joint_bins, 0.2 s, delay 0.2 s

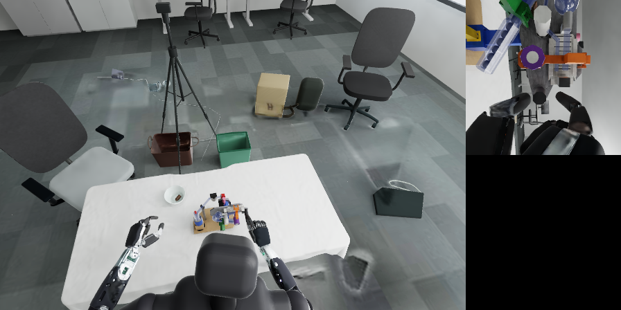R joints -13 -24 21 -100 75 8 -37, 380 -120 155, 93 37 4, -2 -4 100, 34, tips 17 13 127, 21 77 147, 6 38 86, -11 34 83, -29 33 81. L joints 4 46 -2 -119 -5 6 9, 347 270 244, 72 -58 -39, 70 54 47, 23, tips -34 11 128, -33 68 144, -11 34 84, 6 36 82, 22 39 80. Camera -67 -34 1186, 63 -3 -78, -5 -100 0

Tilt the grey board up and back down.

127 129 128 130 128 127 127 0 128 133 128 128 122 127 128 128 128 128 128 128 128 128 128 128 128 128 128 128 128 128 81 128 128 128 128 128 128 128 128 128 128 128 128 128 128 128
